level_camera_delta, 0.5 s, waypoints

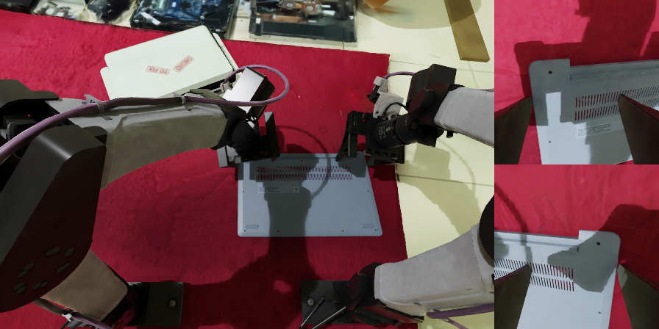R 270 532 263, -23 92 30, 97 25 -2, 87. L 21 531 259, 23 92 33, 96 -27 7, 87. Camera 555, 1 91 42, 100 -1 0

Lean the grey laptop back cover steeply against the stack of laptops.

R449450499501492515500 L509444496504498491500
